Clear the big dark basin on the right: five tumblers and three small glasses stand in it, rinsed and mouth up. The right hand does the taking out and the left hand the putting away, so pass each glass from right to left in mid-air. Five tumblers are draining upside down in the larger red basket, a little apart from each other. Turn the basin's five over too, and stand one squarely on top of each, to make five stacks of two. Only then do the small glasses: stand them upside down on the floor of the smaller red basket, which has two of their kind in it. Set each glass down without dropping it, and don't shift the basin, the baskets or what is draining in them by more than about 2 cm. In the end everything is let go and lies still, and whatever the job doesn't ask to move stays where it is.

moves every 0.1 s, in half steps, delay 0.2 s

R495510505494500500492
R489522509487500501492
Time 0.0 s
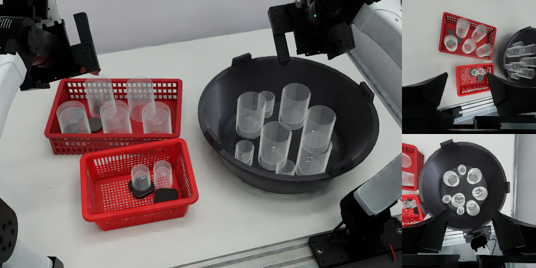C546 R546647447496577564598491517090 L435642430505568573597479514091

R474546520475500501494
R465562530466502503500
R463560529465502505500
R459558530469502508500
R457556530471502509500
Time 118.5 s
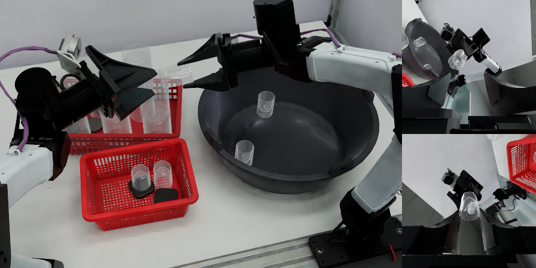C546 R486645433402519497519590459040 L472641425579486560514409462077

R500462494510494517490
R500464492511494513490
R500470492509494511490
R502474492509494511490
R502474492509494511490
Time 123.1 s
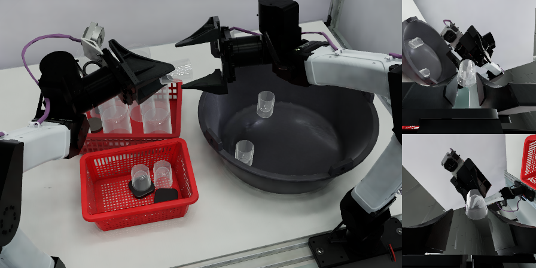C546 R485639432401509494511593464075 L480643434582488555511408463039

R522506504 L493484502
R545508508496504493500 L480484499
R568510510496504491500 L467482493505500504490
R575524512494510476500 L460490487508506515490
R570540509494512461500 L460496479512514524490
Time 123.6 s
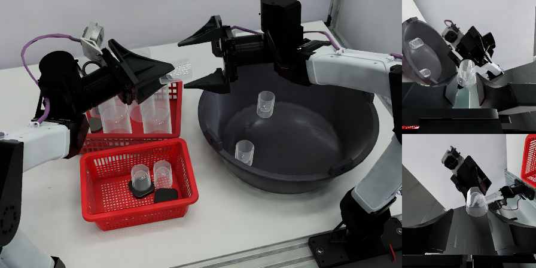C546 R489638433401509494511593465075 L478643434582488556512408463039

R553562502490514447500 L469510471517524536490
R546578500487516441500 L474520466519530545490
R543596501484520436500 L477532463519534551490
R546606504484524431500 L476540458517536552490
R550604507486526430500 L475546456517536552490
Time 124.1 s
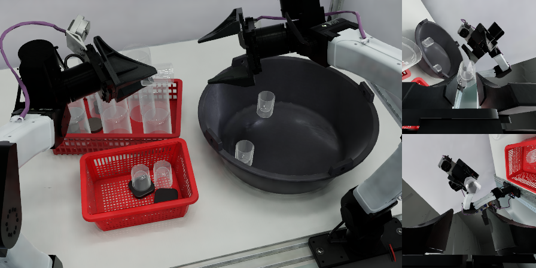C546 R497641434404529501527589464075 L471645433587500549525414455039

R552604508488526428500 L471552453513538551490
R552606508488526428487 L470562450509538552490
R552608508487526428487 L470570450505538551490
R550608507485524427490 L470576444503538551490
R552606506485524425500 L469572438503538551490
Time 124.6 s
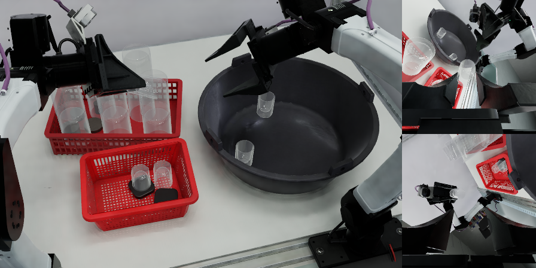C546 R504652436420559513549576457063 L465649431590524537543433439039

R555604505487524426500 L466566437505536551490
R559600504489524426500 L465560439507536552490
R562598502489524426500 L464556442507536550490
R563594505487526426500 L465552447507534550490
R565592505487528426500 L464550449505534549490
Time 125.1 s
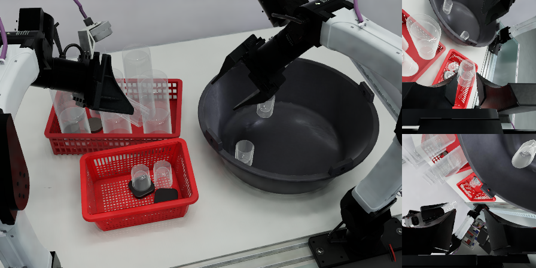C546 R508665438446582518567555449063 L459660426583550524549453427039

R568592502487528426500 L468548452505534549490
R568600500489530426500 L469546454505534549490
R569608498489530426500 L467546456505534549490
R561616496491528427500 L467550460506532547490
R557620495492528429500 L469556461506530545490
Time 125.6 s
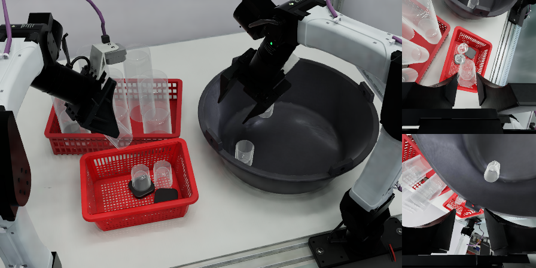C546 R513678439478596520574529440063 L453669421567573515547475415039

R554600492492524440500 L478550461503524536490
R556578491493520448500 L483554464502520532490
R557558489495516457500 L488548476505518526490
R556546486494514461500 L491548481506516524490
R553542481493510465500 L494544484505514520490
